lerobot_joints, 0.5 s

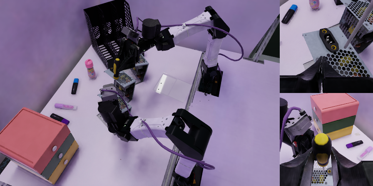R joints 35 97 77 24 -29 4, 382 65 327, 44 90 6, 90 -44 -2, 26. L joints -8 91 48 27 44 11, 409 137 169, 60 -78 -20, -79 -61 0, 0. Camera 84 595 942, 21 -57 -80, -94 -35 0
{"right_j1.pos": 34.8, "right_j2.pos": 96.7, "right_j3.pos": 76.7, "right_j4.pos": 24.1, "right_j5.pos": -29.0, "right_j6.pos": 3.5, "right_grip.pos": 31, "left_j1.pos": -7.7, "left_j2.pos": 90.5, "left_j3.pos": 47.9, "left_j4.pos": 27.1, "left_j5.pos": 44.1, "left_j6.pos": 10.9, "left_grip.pos": 0}

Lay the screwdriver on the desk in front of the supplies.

{"right_j1.pos": 26.3, "right_j2.pos": 111.9, "right_j3.pos": 93.4, "right_j4.pos": 26.1, "right_j5.pos": -63.5, "right_j6.pos": 1.1, "right_grip.pos": 0, "left_j1.pos": -7.7, "left_j2.pos": 90.5, "left_j3.pos": 47.9, "left_j4.pos": 27.1, "left_j5.pos": 44.1, "left_j6.pos": 10.9, "left_grip.pos": 0}
